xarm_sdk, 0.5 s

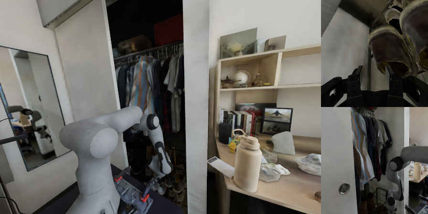R 531 -91 -326, 43 -44 -79, 71 70 0, 39. Camera -133 -413 494, 84 52 -17, 52 -85 -7
arm.set_servo_cartesian([531.2, -90.5, -326.2, -179.8, 38.0, 134.6])
arm.set_gripper_position(392)

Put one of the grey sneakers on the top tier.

arm.set_servo_cartesian([576.5, -112.8, -376.1, -179.8, 43.9, 131.4])
